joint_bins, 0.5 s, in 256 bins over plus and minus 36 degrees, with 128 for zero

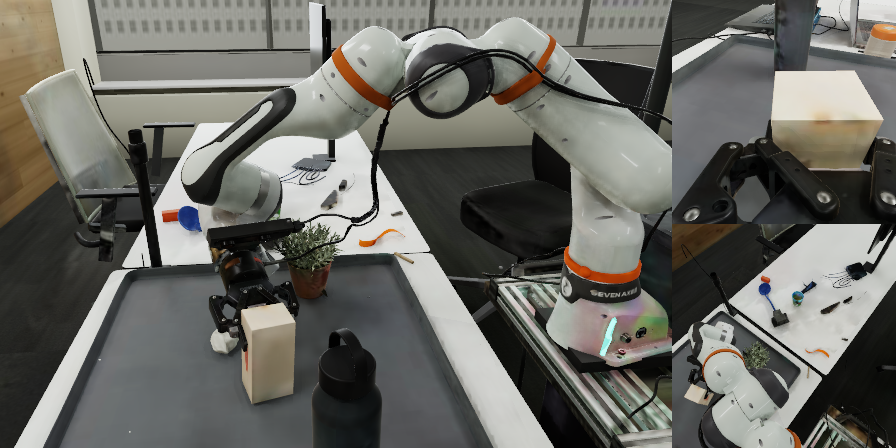R joints -8 49 -9 -87 58 81 31, 575 66 96, -28 89 -35, 95 31 3, 69. Camera 550 759 593, -11 -91 -40, -99 12 0

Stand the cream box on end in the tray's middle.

128 127 128 127 129 129 129 83
